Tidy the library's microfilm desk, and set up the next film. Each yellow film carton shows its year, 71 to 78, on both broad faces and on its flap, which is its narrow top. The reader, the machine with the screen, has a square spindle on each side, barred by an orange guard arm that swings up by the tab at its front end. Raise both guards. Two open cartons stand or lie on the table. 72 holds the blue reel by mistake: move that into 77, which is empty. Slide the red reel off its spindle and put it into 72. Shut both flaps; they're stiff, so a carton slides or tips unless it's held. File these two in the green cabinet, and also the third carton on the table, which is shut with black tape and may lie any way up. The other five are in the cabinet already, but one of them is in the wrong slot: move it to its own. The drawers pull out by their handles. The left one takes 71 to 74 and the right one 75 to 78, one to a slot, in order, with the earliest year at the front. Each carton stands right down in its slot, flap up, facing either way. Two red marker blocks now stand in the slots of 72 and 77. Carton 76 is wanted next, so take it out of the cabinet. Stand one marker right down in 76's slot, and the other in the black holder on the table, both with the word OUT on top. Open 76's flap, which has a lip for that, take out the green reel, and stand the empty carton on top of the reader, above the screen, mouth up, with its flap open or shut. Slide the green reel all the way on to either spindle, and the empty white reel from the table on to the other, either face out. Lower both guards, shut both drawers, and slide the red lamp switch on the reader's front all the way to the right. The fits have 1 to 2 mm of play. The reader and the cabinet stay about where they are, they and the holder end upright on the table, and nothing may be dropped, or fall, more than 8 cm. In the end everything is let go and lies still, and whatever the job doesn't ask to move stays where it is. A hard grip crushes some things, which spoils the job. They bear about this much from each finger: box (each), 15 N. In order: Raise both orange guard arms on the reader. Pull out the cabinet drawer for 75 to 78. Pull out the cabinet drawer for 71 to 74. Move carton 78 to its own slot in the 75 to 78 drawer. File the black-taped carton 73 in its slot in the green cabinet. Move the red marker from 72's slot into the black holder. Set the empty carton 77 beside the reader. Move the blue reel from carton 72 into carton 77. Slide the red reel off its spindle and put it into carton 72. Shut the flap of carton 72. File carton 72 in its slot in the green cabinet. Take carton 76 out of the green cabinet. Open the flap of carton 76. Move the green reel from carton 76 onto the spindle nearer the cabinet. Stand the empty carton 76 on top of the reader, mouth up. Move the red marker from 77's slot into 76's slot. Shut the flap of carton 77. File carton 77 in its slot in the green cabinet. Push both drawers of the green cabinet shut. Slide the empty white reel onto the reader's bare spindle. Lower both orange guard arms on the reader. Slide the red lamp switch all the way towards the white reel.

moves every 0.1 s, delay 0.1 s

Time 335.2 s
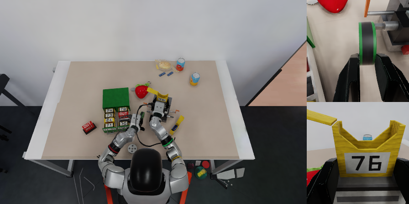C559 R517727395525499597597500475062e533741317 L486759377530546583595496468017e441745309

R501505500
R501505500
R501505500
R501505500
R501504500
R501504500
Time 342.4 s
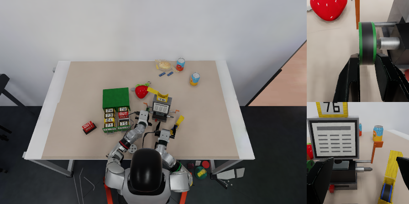C559 R525740360525499597597501475079e546755290 L495763387521543588597500476017e454746314

L509500498
L506500498
L504500499
L503500499
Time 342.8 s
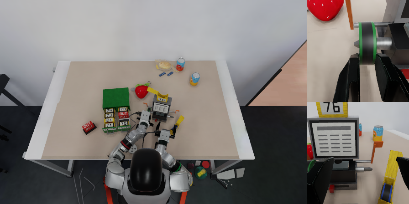C559 R525740360525499597597501475079e546755290 L497763387521543588597500476017e455746315

L503500499
L502500499
L502500499
L503500499
L502500499
L502500499
L502500499
L502500500
L502500500
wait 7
L501500499500500500514
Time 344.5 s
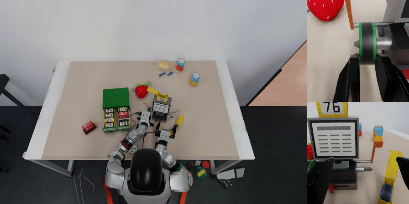C559 R525740360525499597597501475079e546755290 L497764387521543588597501477017e455746315

L501500499500500500511
L499499500500499500506
L496500501
L496500501
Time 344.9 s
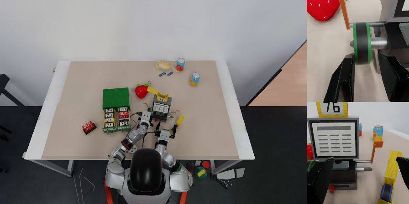C559 R525740360525499597597501475079e546755290 L498764386522543588597500475028e455746314

L497499501
L495496492
L494492484
L489489481499499500500
L485489483498498500500
L473488491495495500500
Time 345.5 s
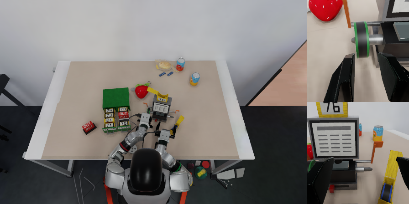C559 R525740360525499597597501475079e546755290 L497760382522542588597500476028e453747313

L465488496493492500500
L465491499492492501500
L465491502492491501530
L461492504492490501530
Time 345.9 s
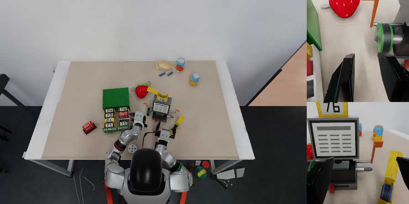C559 R525740360525499597597501475079e546755290 L486755381515548586599500483034e449746313

L456494505491489500518
L468498503493492500500
L470500504493492500518
L468502505494491500518
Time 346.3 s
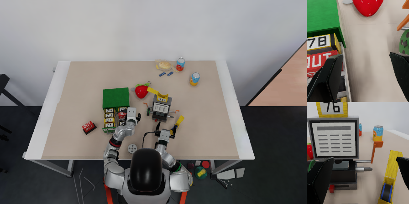C559 R525740360525499597597501475079e546755290 L475752383505555584600500494061e447743315

L466502506493491501510
L471502505494492500500
L480502503496494500500
L482504503496495500500
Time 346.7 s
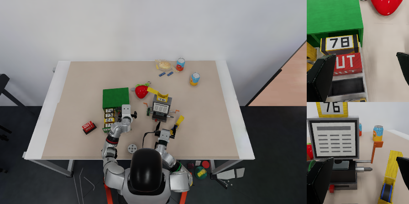C559 R525740360525499597597501475079e546755290 L466752385498560580600500502074e445740317

L483503504497496501500
L484503504497496501500
L486503503497496500500
L486502502497496500500
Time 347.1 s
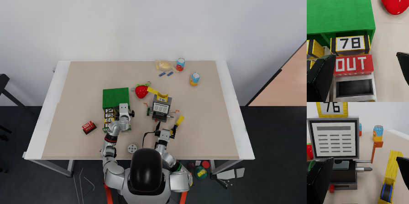C559 R525740360525499597597501475079e546755290 L462753386495562578600500506074e444739317

L485502502498496501500
L486502503498496501500
L488502503498496501500
L490501502499497501500
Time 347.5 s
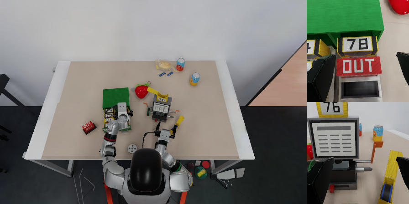C559 R525740360525499597597501475079e546755290 L460754387493564577600501509074e444738318

L492501500
L493500500
L494500500
L493501500
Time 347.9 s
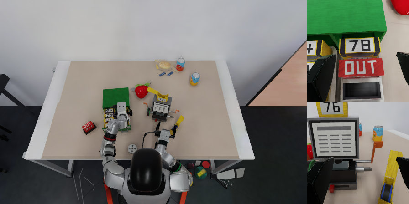C559 R525740360525499597597501475079e546755290 L459754388492564576600501509074e444737318

L495501500
L496501500
L498502499
L499501500
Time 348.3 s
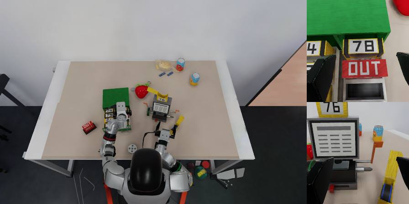C559 R525740360525499597597501475079e546755290 L458754388491564576599501511074e443737318

hold
hold
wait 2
L500505500
L500509500
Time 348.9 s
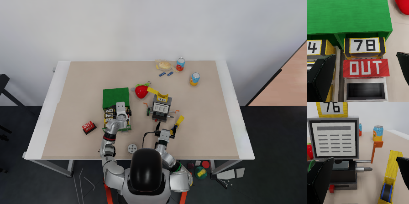C559 R525740360525499597597501475079e546755290 L457754388491564576599501511074e443737318

L500512500
L500508500
L500507500
L500508500
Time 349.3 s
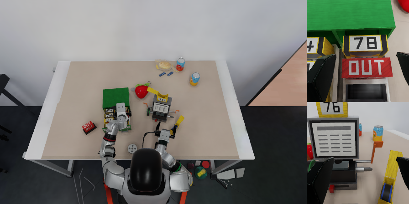C559 R525740360525499597597501475079e546755290 L457757388491564576599501511074e443738317

L500510499
L500510499
L500509499
L501506500
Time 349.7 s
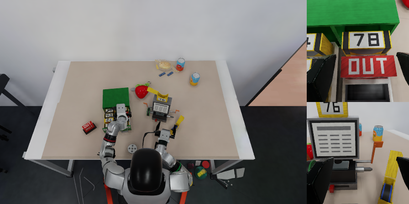C559 R525740360525499597597501475079e546755290 L457759388491564576599501511074e443739316

L501503500
L501502499500500500495
L501502499500500500495
L501502499500501500494
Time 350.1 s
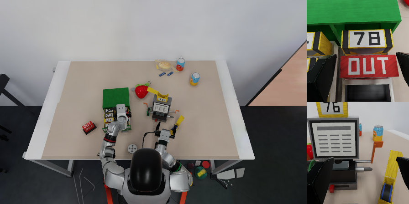C559 R525740360525499597597501475079e546755290 L457760388490564576599501511072e443739316

L502501500500501500494
L502501500500501500494
L500500500500500500494
L500500500500500500494
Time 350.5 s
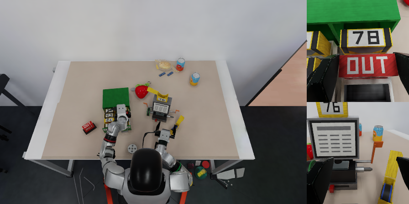C559 R525740360525499597597501475079e546755290 L457760388491564576599501511064e443739316

L500500500500500500494
L500500500500500500495
L500500500500500500495
L500500500500500500507
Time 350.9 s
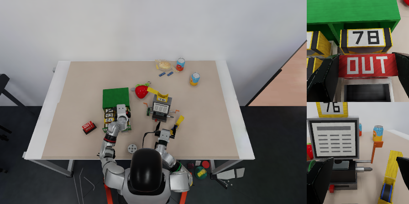C559 R525740360525499597597501475079e546755290 L457760388491564576599501511062e443739316

hold
hold
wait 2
L500492500
L500484500
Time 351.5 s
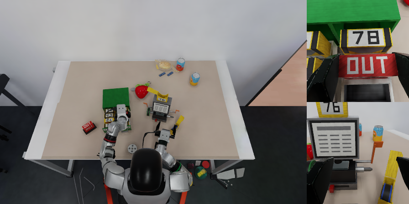C559 R525740360525499597597501475079e546755290 L457760388491564576599502511062e443739316

L501477500
L500473501
L500470500
L500467500
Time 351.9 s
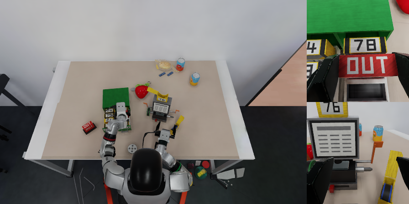C559 R525740360525499597597501475079e546755290 L457753388490564576599502511062e443737318

L501470492504500499500
L502475484507500500500
L503483482509501500500
L504488486508501500500
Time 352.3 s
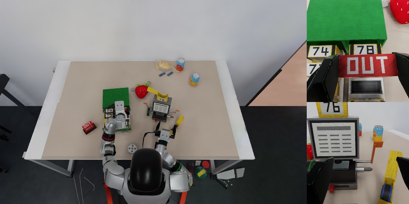C559 R525740360525499597597501475079e546755290 L457744385490560579599502512062e443736319

L503493490506501500500
L503495492506501500500
L503496492505500500500
L503496492505500500500
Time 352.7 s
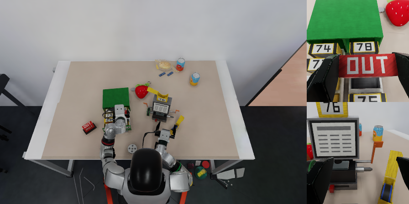C559 R525740360525499597597501475079e546755290 L458743381490554584599501511062e442740315

L502496492505500500500e495504492
L501498494503500500500e495503493
L502499497
L502500499
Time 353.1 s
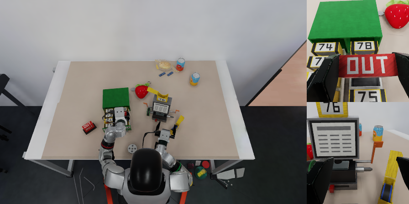C559 R525740360525499597597501475079e546755290 L458741378490549586599501511062e441742313

hold
hold
hold
hold
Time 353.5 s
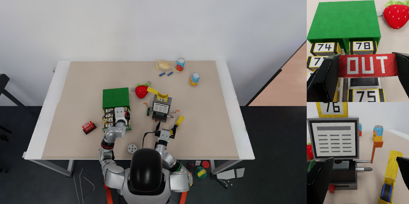C559 R525740360525499597597501475079e546755290 L458741378490549586599501511062e441742313

hold
L500508501497500500500
L500515501494500500500
L499520501492499500500
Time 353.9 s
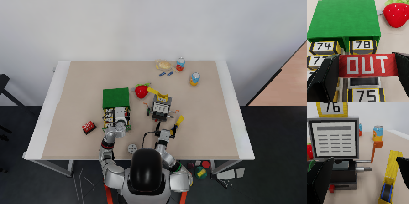C559 R525740360525499597597501475079e546755290 L458743378490551585599501511062e441742313

L500518501493500499500
L500515501494500499500
L500510501496500500500
L500508501497500500500
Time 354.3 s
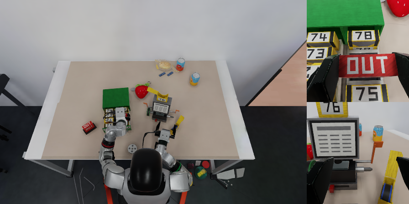C559 R525740360525499597597501475079e546755290 L458748378490558581599501511062e442742313

L501507501496500500500
L501508502496500499500
L501508502495501499500
L502507502496501499500
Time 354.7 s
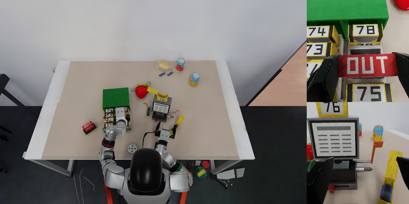C559 R525740360525499597597501475079e546755290 L457752379490562578599502512062e442742313

L502504502
L502500502
L503498502
L502497502
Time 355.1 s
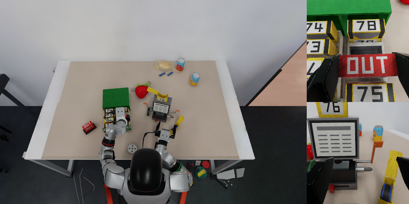C559 R525740360525499597597501475079e546755290 L457754379490565576599502512062e442742314

L502498501
L502498501
L502498501
L502498501
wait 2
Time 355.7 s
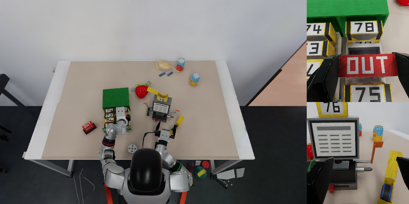C559 R525740360525499597597501475079e546755290 L458753379491564576599501511062e442741314

hold
L500502500
L500504500
L499506500
L499507499
